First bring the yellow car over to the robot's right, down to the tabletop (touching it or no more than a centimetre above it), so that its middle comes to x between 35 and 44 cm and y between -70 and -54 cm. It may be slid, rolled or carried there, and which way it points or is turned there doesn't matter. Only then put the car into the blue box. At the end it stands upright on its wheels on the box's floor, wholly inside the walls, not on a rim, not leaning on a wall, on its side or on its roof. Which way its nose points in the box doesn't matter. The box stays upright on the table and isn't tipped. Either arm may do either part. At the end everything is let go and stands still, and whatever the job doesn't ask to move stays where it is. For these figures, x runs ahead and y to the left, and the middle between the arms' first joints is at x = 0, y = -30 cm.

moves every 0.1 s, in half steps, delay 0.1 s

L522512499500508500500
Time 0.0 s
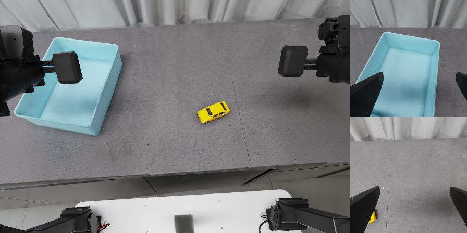C564 R578604337498566575600502502087 L428603333496564577600500506087

L546522499500516500500
L582540499502530500500
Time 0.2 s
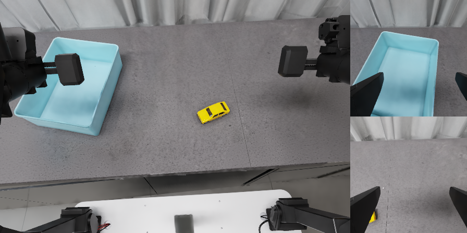C564 R578604337498566575600502502086 L431605332499564577600500501086

L602552496502540500500
L618558495502546500500
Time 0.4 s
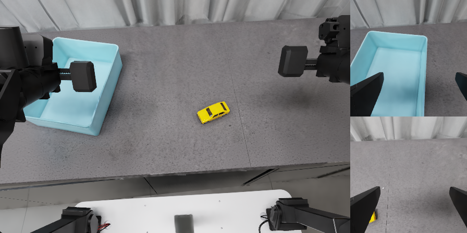C564 R578604337498566575600502502086 L442610332509563577599500488086

L625560493502546500500
L627560493502546500500
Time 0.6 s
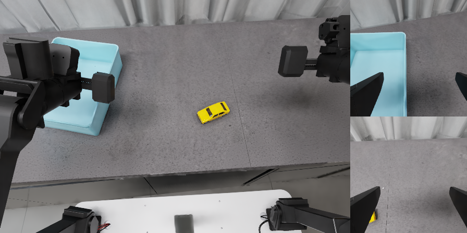C564 R578604337498566575600502502086 L454617331521563574596500472086

L626562495502546498500
L625562493502546498500
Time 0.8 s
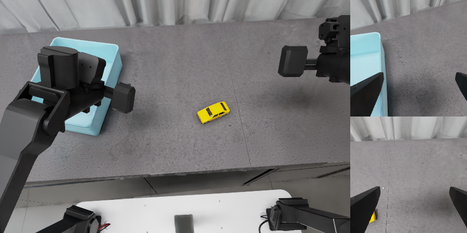C564 R578604337498566575600502502086 L467623330534562570590500457086

L625564493502546498500
L625562493502548500500
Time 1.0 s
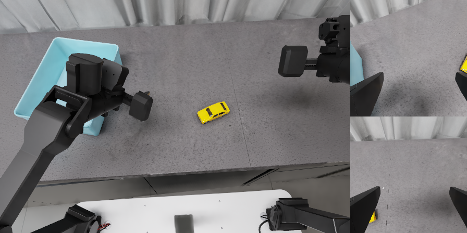C564 R578604337498566575600502502086 L480629330545562564582500443086

L625562493502548500500
L625562493500546498500
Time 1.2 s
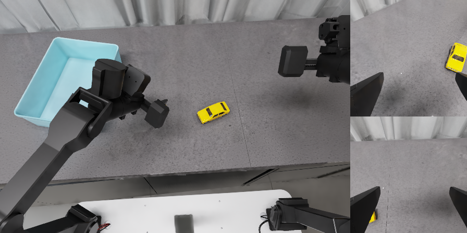C564 R578604337498566575600502502086 L492636329555562556571500430086

L625564493500546498500
L617556495502544498500
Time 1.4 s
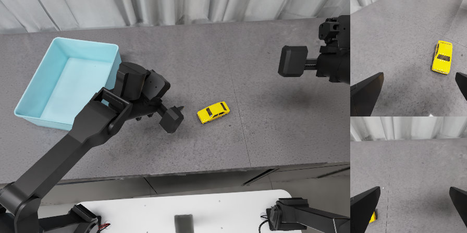C564 R578604337498566575600502502086 L505642328564561547559499419086

L607552494502540498500
L578538495500530498500
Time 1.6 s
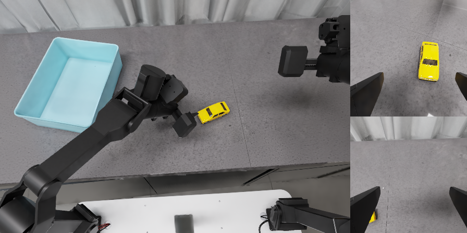C564 R578604337498566575600502502086 L516648327570561537547500412086

L556530497500522500500
L528514500500510500500
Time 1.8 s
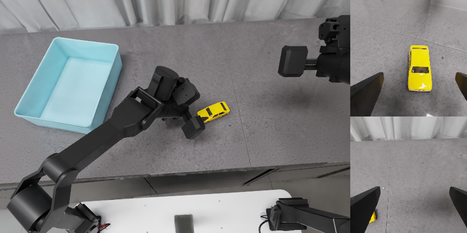C564 R578604337498566575600502502086 L521651327573561531540499408086

L510502501
hold
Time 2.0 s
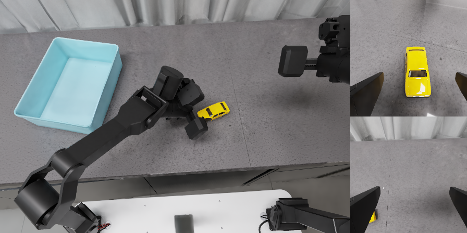C564 R578604337498566575600502502086 L523652327574561530538499408086

hold
hold
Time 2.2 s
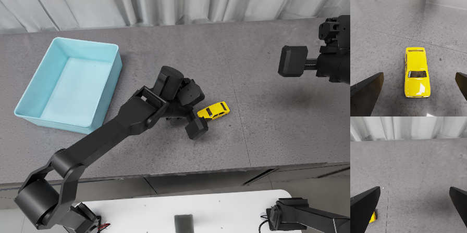C564 R578604337498566575600502502086 L523652327574561530538499408086

hold
L510516503
L518532505
L528552508500498500500
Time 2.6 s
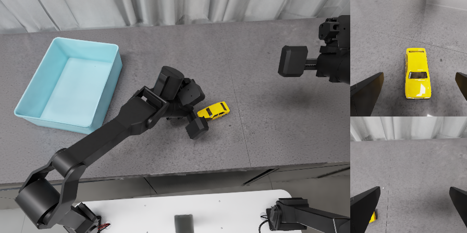C564 R578604337498566575600502502086 L524654327574560530538500408086

L533560512
L533552512
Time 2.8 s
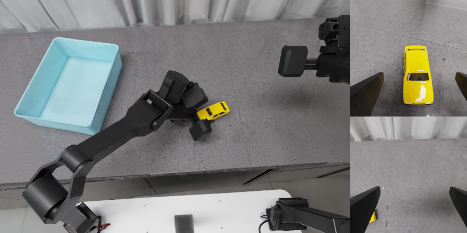C564 R578604337498566575600502502086 L528660328574560531539500408086

L527544510498498502500
L520528507
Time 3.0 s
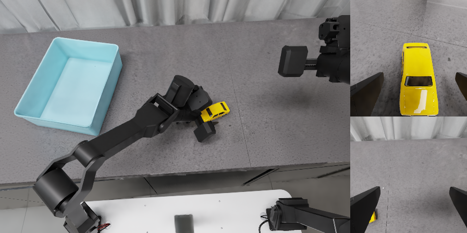C564 R578604337498566575600502502086 L531665329573561531539499408086

L514520507
L508510504500500500460
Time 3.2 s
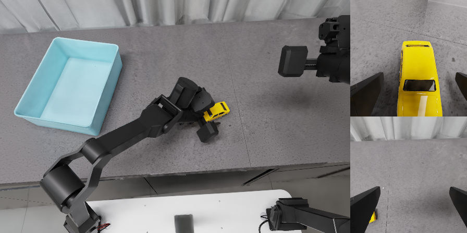C564 R578604337498566575600502502086 L532667330573561531540499408086

L504504502500500500460
L500500500500500500460
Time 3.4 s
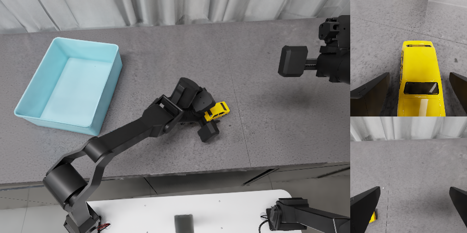C564 R578604337498566575600502502086 L532667330573561531540499408050

L500502500500500500460
L500502498500500500460
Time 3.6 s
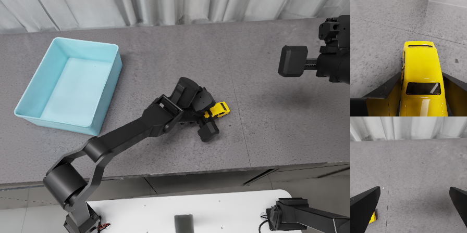C564 R578604337498566575600502502086 L532667330573561532540500408040

L500502500500500500461
L500502500500500500461
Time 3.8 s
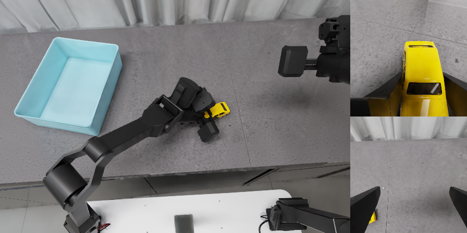C564 R578604337498566575600502502086 L532667330573561532540500408040

L500500500500500500461
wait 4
L504480502
L512458503
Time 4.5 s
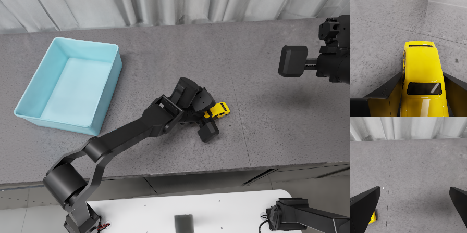C564 R578604337498566575600502502086 L533667330573561531540499408040

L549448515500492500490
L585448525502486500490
